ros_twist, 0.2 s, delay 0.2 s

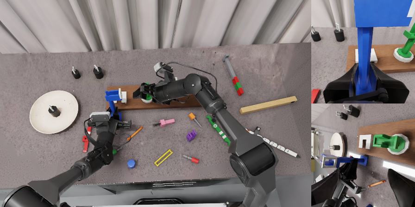R 389 36 143, 19 72 -67, 13 -70 -71, 90. L 372 166 63, 92 -7 -38, -7 -100 3, 18. Camera 2 9 852, 45 -1 -89, -3 -100 0

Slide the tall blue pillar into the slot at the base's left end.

right_twist: {linear: {x: 0.000, y: 0.000, z: 0.000}, angular: {x: 0.00, y: 0.00, z: 0.00}}
right_gripper: {position: 0.090}
left_twist: {linear: {x: 0.006, y: -0.004, z: -0.008}, angular: {x: 0.00, y: 0.03, z: -0.02}}
left_gripper: {position: 0.000}
